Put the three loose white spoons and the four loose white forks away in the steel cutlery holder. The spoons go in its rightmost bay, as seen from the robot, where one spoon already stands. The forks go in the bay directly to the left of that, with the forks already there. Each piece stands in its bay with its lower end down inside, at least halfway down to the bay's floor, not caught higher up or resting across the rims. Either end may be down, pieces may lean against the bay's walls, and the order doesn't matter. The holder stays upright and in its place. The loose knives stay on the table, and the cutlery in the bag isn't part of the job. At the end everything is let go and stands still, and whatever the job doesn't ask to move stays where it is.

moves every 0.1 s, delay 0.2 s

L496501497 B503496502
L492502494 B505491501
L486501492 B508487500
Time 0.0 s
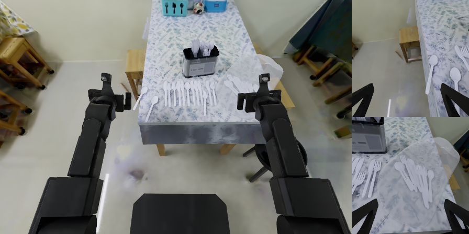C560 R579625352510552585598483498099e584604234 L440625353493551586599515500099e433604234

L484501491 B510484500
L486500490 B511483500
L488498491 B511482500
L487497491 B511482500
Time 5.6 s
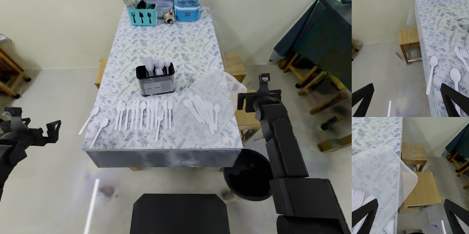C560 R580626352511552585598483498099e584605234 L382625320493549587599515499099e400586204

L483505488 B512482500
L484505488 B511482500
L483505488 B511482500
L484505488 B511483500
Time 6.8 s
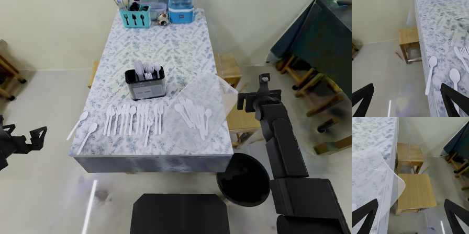C559 R578627357509552585598483500099e584606239 L371626315491550586599515501099e397581202

L496504496
L497503497
L499501499
hold
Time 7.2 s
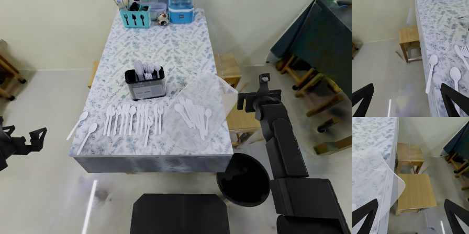C559 R578627357509552585598483500099e584606239 L371627314491551586599515502099e397581202

hold
L505501504498503499460
L510503509497506498460
L513515513493509498460
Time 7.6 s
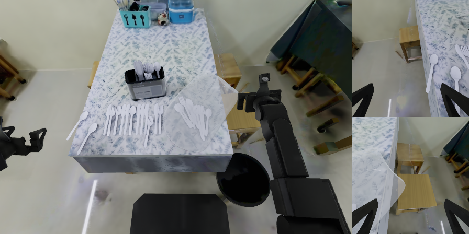C559 R578627357509552585598483500099e584606239 L371627314492551586599514501086e396581203

L515527515490511496461
L515538517488514495477
L511546515486515495492
L506547511487511496500
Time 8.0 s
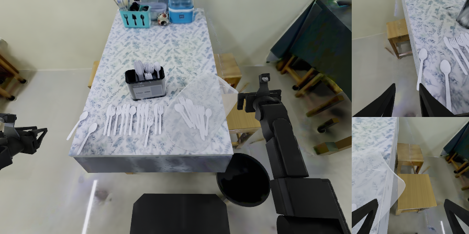C559 R578627357509552585598483500099e584606239 L378636318509562578598508482024e393579211

L502544507489507498500
L501537502493504499500
L499530501497501500500
L501521500
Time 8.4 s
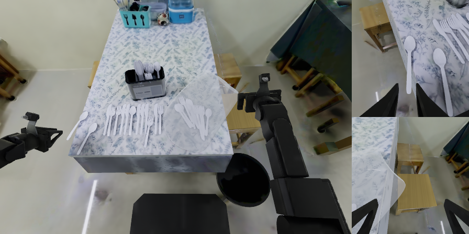C559 R578627357509552585598483500099e584606239 L380649321522569569595500470025e390578225

L503516500
L505509502
L507505504
L508503504
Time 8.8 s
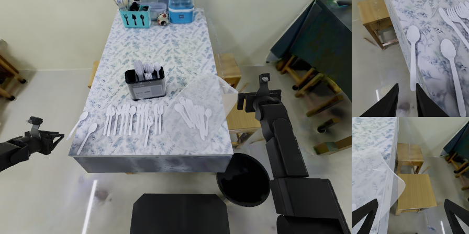C559 R578627357509552585598483500099e584606239 L378655320521571568595500470025e389578229

L508503504
L508503505
L508503504
L507503503
L504503501
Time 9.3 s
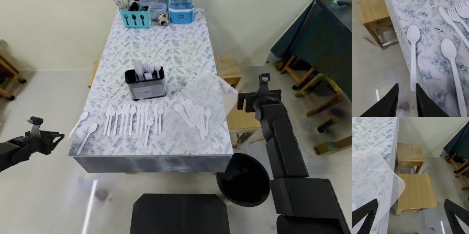C559 R578627357509552585598483500099e584606239 L378655321521571568595500470025e390578230

L502501501
hold
hold
hold
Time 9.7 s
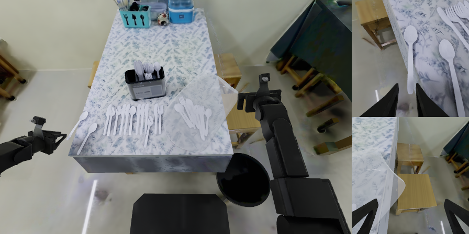C559 R578627357509552585598483500099e584606239 L380656321522571567595500469025e390579230

L502502502
L504504504
L505512504
L504519502
L501518499
L500514497
L497509497
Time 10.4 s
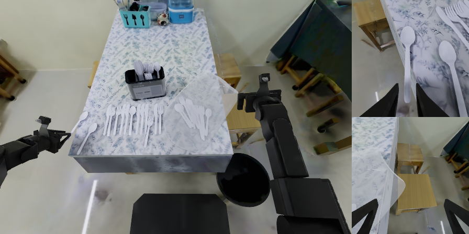C559 R578627357509552585598483500099e584606239 L382660323522570568595500468025e392580234

L498506499
L499504499
L499503499
L499502498
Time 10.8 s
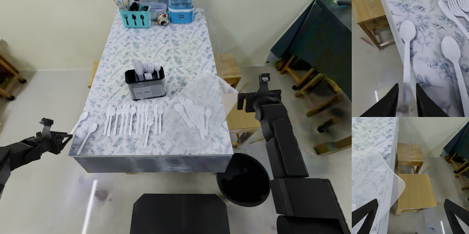C559 R578627357509552585598483500099e584606239 L382662323522570567595500469025e392581236

L499502498
L499502499
L499501499
L499502498
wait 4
L499501499499500500488
L499501499499501500488
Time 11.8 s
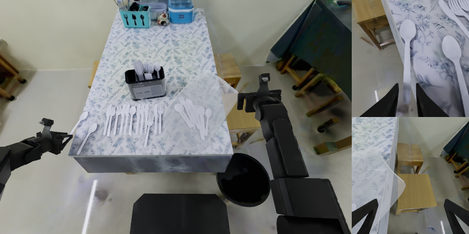C559 R578627357509552585598483500099e584606239 L382663323522571567595500469025e392581236

L499500499500500500489
L498500500
L499498502
L499498502
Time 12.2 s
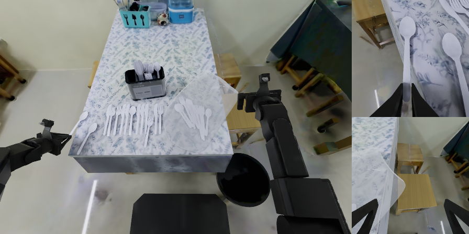C559 R578627357509552585598483500099e584606239 L382663322522571567595500469010e392581236

L499498501
L499498501
L500498502501500500490
L500499501500500500490
L500499501500500500492
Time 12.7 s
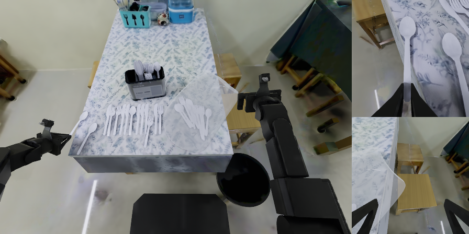C559 R578627357509552585598483500099e584606239 L382663322522571567595500469008e392581236

L500499501501501500492
L501499501501501500492
L501495500
L502490500
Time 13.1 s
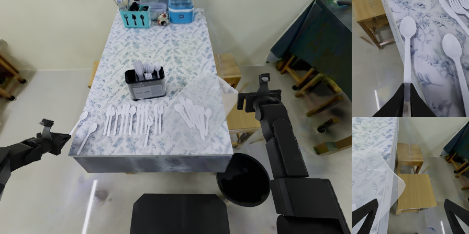C559 R578627357509552585598483500099e584606239 L382663323522571567595500469008e392581235

L508472506503506506492
L512462505504511512492
L525445514508519518492
L535434524509523522492
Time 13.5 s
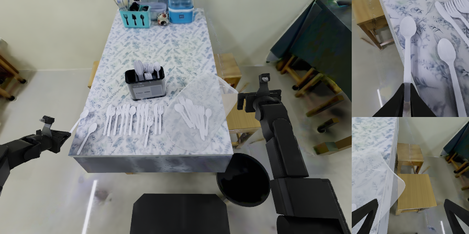C559 R578627357509552585598483500099e584606239 L384658323521573566594504465008e391580232

L547432530509525523492
L553436530509525522492
L556443530508525521492
L555442534509526522492
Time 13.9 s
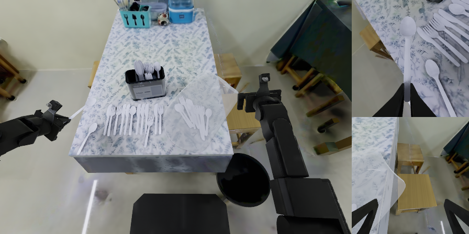C559 R578627357509552585598483500099e584606239 L395637331517574566576533444008e387575228

L554441537509526523492
L555445534508526524492
L556449534507526524492
L557450534507527524492
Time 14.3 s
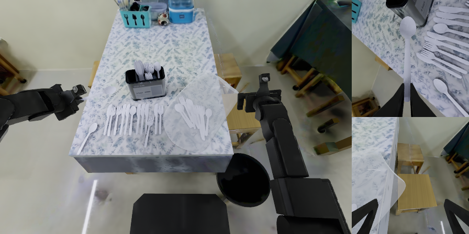C559 R578627357509552585598483500099e584606239 L417615344514574565533559426008e386570242

L558452535507528526492
L563456535506529526492
L566459535505532527492
L563460536505533530492
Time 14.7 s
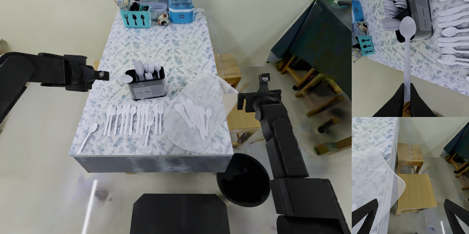C559 R578627357509552585598483500099e584606239 L435598358508575566480566427008e389561266

L560464536504535533492
L558470535503536535492
L547481535502536539492
L539489534502535539492
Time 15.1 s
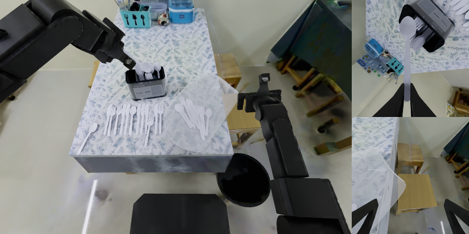C559 R578627357509552585598483500099e584606239 L457584370509574566429551452008e399543290

L525500530501529535492
L516505527501523530492
L507512526501510517492
L503520524500500507492
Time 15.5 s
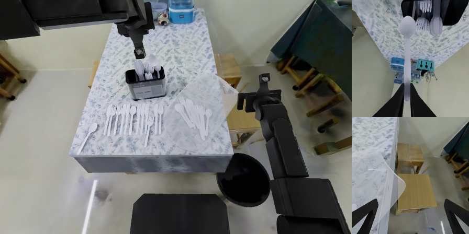C559 R578627357509552585598483500099e584606239 L475577384505575566400506501008e419514309

L501521519
L497521513
L495514507
L495508504
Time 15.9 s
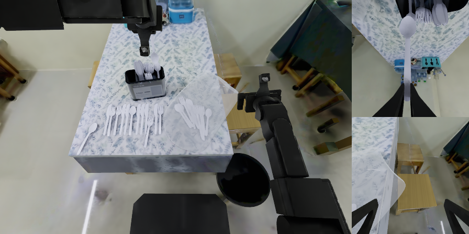C559 R578627357509552585598483500099e584606239 L478582390503575566400501503008e428512313

L497504503
L498504502
L497504502
L498504501
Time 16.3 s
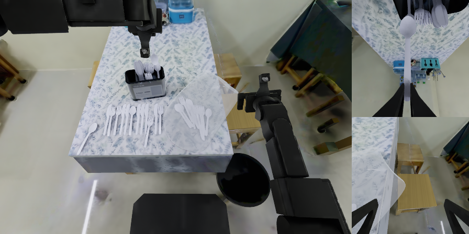C559 R578627357509552585598483500099e584606239 L477584391501575566400500502008e429513313

L499504500
L500502500
hold
hold
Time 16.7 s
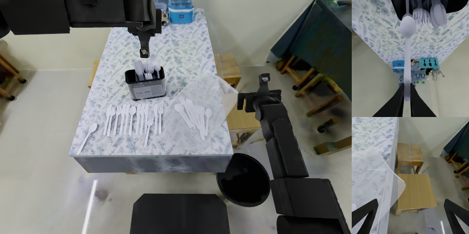C559 R578627357509552585598483500099e584606239 L476584391501576566400500501008e429514314

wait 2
L502505503
L504509505
L506513507
L507514507
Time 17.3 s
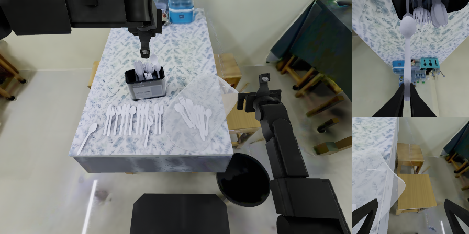C559 R578627357509552585598483500099e584606239 L477585392501575566400500501008e430514314

L503513505
L500514503
L497515501
L498515500
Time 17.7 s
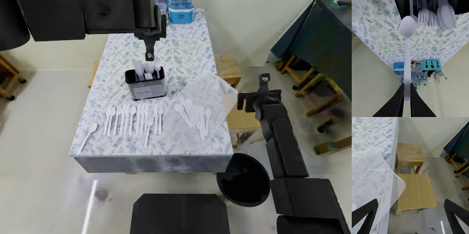C559 R578627357509552585598483500099e584606239 L480590394501576565400500502008e434518315

L500514500
L501513500
L500514500
L499515500
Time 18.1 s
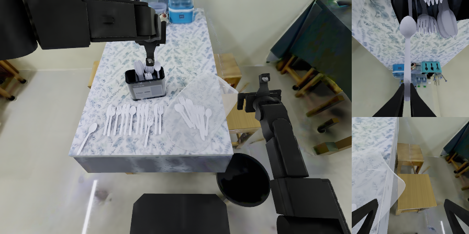C559 R578627357509552585598483500099e584606239 L479596394501576565400500501008e435522315

L499518500
L499521500
L499525500
L499528500
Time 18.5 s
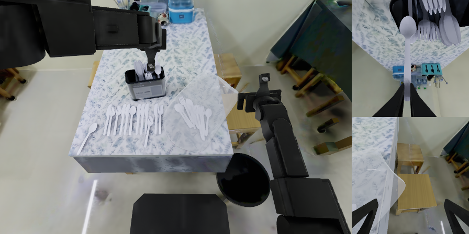C559 R578627357509552585598483500099e584606239 L479603394501576565400500502008e436526315

L499530500
L499530500
L498527501
L497525501
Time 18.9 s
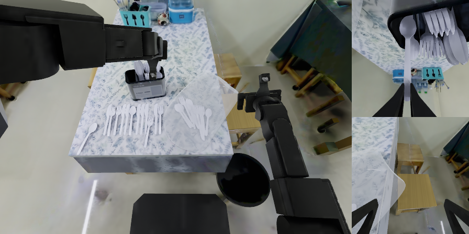C559 R578627357509552585598483500099e584606239 L480614394501576565400500502008e439533315

L497521502
L497518501
L498512501
L498508501
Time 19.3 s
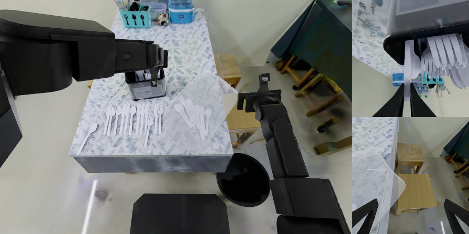C559 R578627357509552585598483500099e584606239 L479622394501576565400500502008e442539315

L499503501
hold
hold
hold
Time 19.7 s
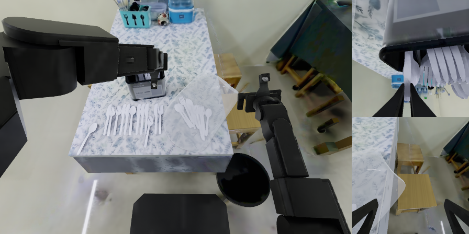C559 R578627357509552585598483500099e584606239 L479624394500576565400499501008e444541315

L500500501500500500514
L500501501500500500512
L499494495500500500510
L499489488
L503483470500502498500
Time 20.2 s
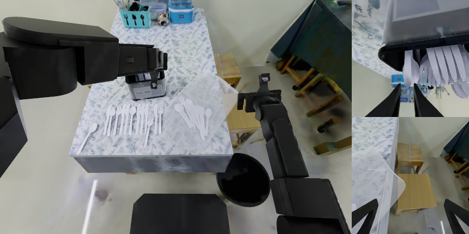C559 R578627357509552585598483500099e584606239 L478624394500576565400499501018e443540314

L497478459
L496480445499488484500
L500488433499474470500
L504502429498469462500
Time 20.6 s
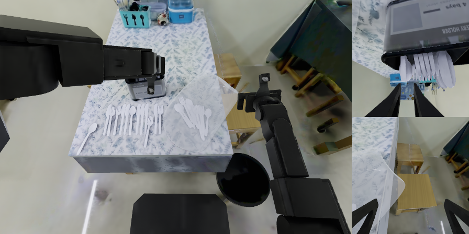C559 R578627357509552585598483500099e584606239 L474617382495574568400502491018e430544309

L503516426496468461500
L499510440498466462505
L497503450500465462505
L493505455501464463500
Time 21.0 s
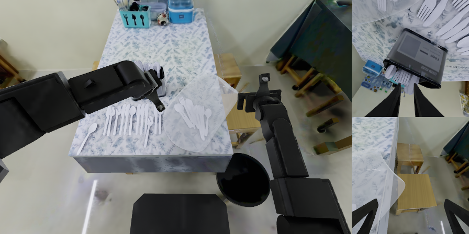C559 R578627357509552585598483500099e584606239 L474622356500575566429546447020e414569287

L495509456500464462500
L502512458500466462500
L500511463500465463500
L498514466499465463500
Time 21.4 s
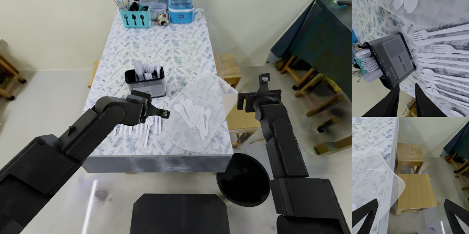C559 R578627357509552585598483500099e584606239 L470628339502574568494568427023e415593254

L497516468500465464500
L498519471499464463500
L498521473498464463500
L497524479498464464500
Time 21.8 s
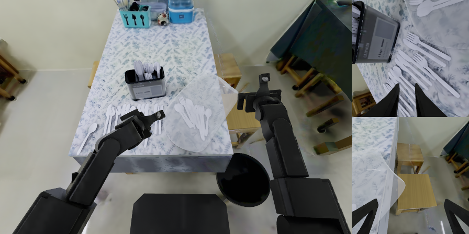C559 R578627357509552585598483500099e584606239 L469637326504572569562553442023e429604226

L495531481497465464500
L495537484496471471500
L494538487496477478500
L496535493498488487500
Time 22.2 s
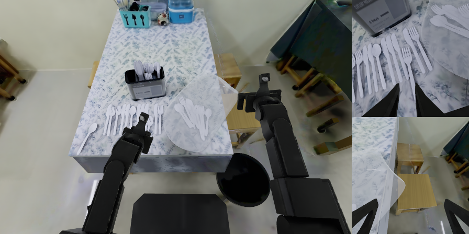C559 R578627357509552585598483500099e584606239 L469646319506570571597512480023e447607210

L496534495498496496500e492501503
L496527496e485501506
L497519499
L494508502
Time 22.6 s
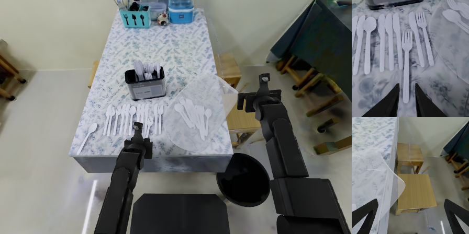C559 R578627357509552585598483500099e584606239 L470658316508571570599499490023e453608207

L495503502
L495498504
L495498504
L495498505
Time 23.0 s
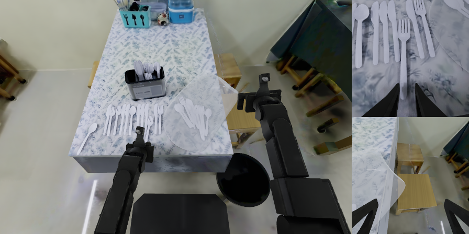C559 R578627357509552585598483500099e584606239 L469661315507572569599500490023e451607208

L495498505
L495498505
L497498503
L499500502
L499500501
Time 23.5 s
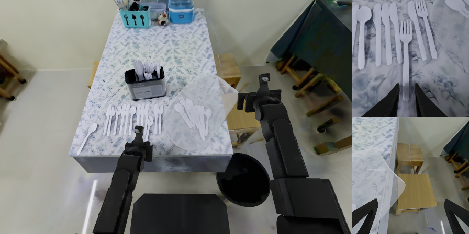C559 R578627357509552585598483500099e584606239 L468660316507571570599500490023e450608208

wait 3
L500504499500499501500
L500508499
L501510498500500500495
L502508498500500500495
L501505499499500500488
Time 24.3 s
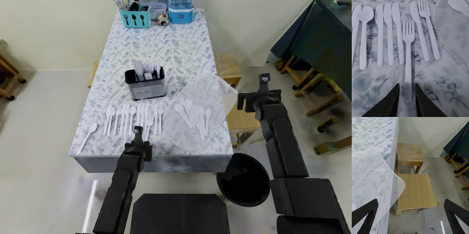C559 R578627357509552585598483500099e584606239 L468661316506571571600500491022e450608208

L502502499499500500491e495500502
L502500500500500500495e495500502
L502500500
hold
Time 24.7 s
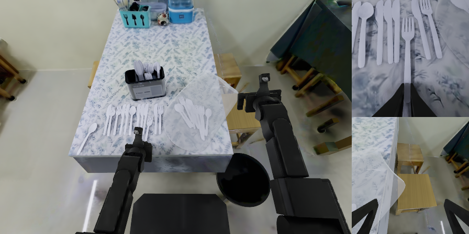C559 R578627357509552585598483500099e584606239 L467663316506571571600500492009e450608209

hold
L501501500500500500491
L501501500500500500491
L501501500500500500492
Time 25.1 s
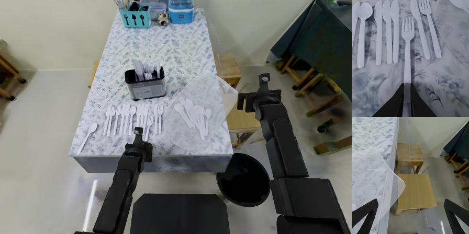C559 R578627357509552585598483500099e584606239 L468663316506571571600500492009e449608209

L501501500500500500492
L502501500500500500492
L501495500
L501489500
L501473503501506507492
L501458507502512512492
L498437521505519519492
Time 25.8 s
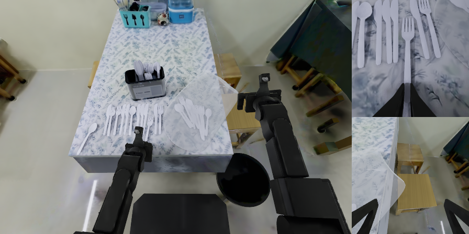C559 R578627357509552585598483500099e584606239 L468662316506572569600501491008e447607210

L494427529506523525492
L498419543508526526492
L500418547508527526492
L499424547507528527492
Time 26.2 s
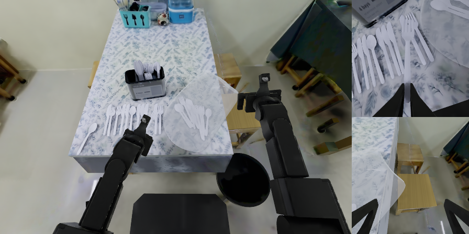C559 R578627357509552585598483500099e584606239 L468640323504576565586531459008e435605221

L498428546506529528492
L498431547505530530492
L499432548505532531492
L499439548503533532492e471442586
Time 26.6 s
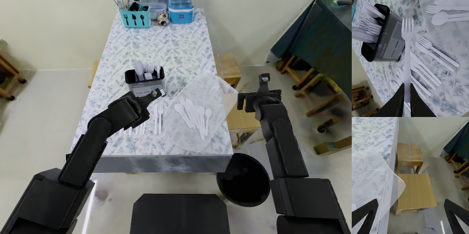C559 R578627357509552585598483500099e584606239 L467615340500575566542560432008e419596250

L495447549501533535492
L492457547499533537492
L494462544498532535492
L494470541498532535492
